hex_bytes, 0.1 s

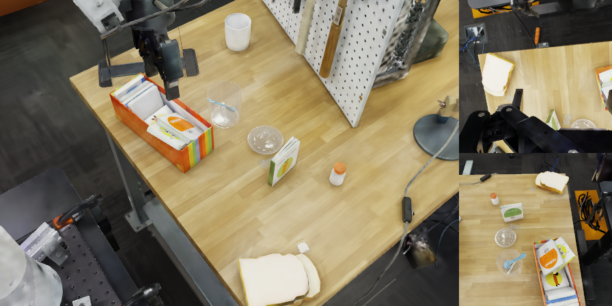R -115 564 545, 5 96 -28, -48 27 83, 88. Camera 944, 0 81 58, 100 0 0

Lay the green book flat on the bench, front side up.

6AB7CA90B8047FB788000
